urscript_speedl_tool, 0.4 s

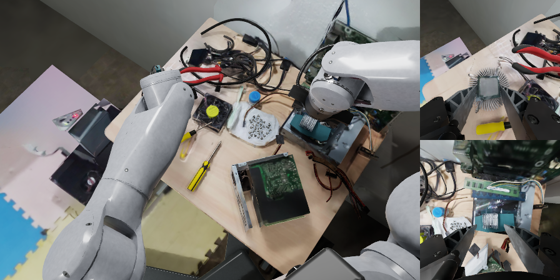R 242 788 349, 8 99 12, 86 0 -51, 51. L -109 836 404, -13 91 40, 95 0 30, 41. Camera 900, 0 94 35, 100 0 0

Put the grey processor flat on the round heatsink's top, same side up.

speedl(in_tool([0.000, 0.000, 0.000, 0.00, 0.00, 0.00]), a=5) # right
rq_move(95) # right
speedl(in_tool([-0.006, -0.001, 0.013, 0.00, 0.00, 0.00]), a=5) # left
rq_move(255) # left
